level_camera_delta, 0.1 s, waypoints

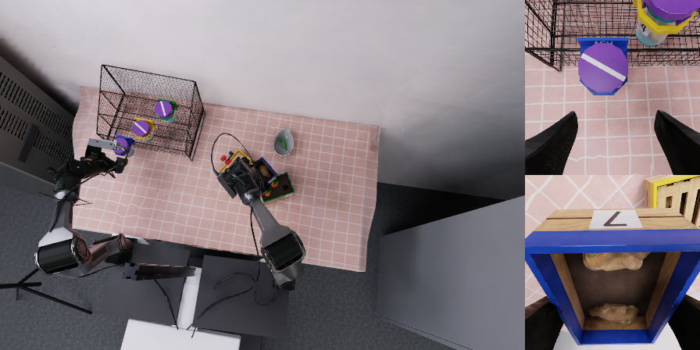R -16 1050 316, 25 94 25, -63 -4 77, 84. L -521 1047 379, 10 87 48, 98 0 -20, 75. Camera 1212, 1 96 29, 100 -1 0

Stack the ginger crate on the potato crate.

R448513488501485496459 L500501500499500500501
